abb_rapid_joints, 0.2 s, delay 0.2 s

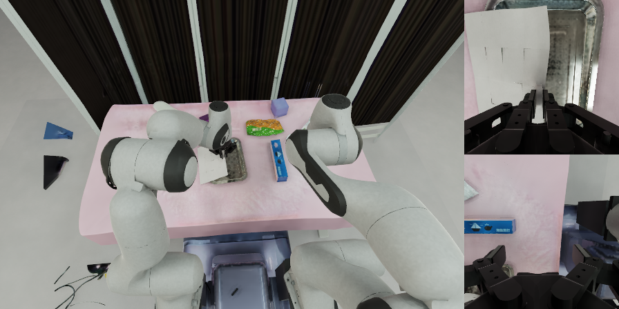R joints 1 -41 1 -154 0 112 44, 324 -243 312, -1 -1 -100, -100 -3 1, 85. L joints -4 22 -16 -123 8 143 -75, 529 52 90, -2 -2 -100, 8 -100 2, 9. Camera -104 45 1101, 53 -3 -85, -6 -100 -1
T_ROB_R: MoveAbsJ [0.5,-41.5,1.0,-154.2,0.2,112.2,44.2], vmax, fine, tool0;
T_ROB_R: g_MoveTo 85.0;
T_ROB_L: MoveAbsJ [-3.5,22.3,-16.4,-123.0,8.3,143.3,-75.1], vmax, fine, tool0;
T_ROB_L: g_MoveTo 8.9;

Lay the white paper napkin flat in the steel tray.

T_ROB_L: MoveAbsJ [-9.2,29.9,-13.8,-117.3,12.2,145.8,-82.0], vmax, fine, tool0;
T_ROB_L: g_MoveTo 0.0;
